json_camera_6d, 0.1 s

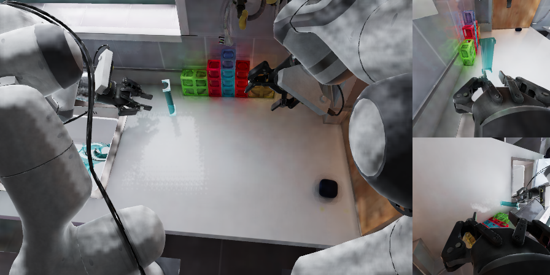R 143 -102 904, -52 41 75, -82 -49 -30, 88. L -188 -115 1085, 90 20 40, 2 88 -48, 41. Camera 1117, -6 -53 -84
{"right": {"position": [0.143, -0.102, 0.904], "rotation": [-0.251, 0.768, -0.589, -0.817, -0.494, -0.296], "gripper": 0.088}, "left": {"position": [-0.188, -0.115, 1.085], "rotation": [0.442, -0.440, -0.782, 0.020, 0.876, -0.482], "gripper": 0.041}}

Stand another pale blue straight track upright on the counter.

{"right": {"position": [0.143, -0.103, 0.904], "rotation": [-0.252, 0.768, -0.589, -0.817, -0.494, -0.295], "gripper": 0.088}, "left": {"position": [-0.209, -0.100, 1.083], "rotation": [0.606, -0.321, -0.728, -0.109, 0.873, -0.476], "gripper": 0.026}}
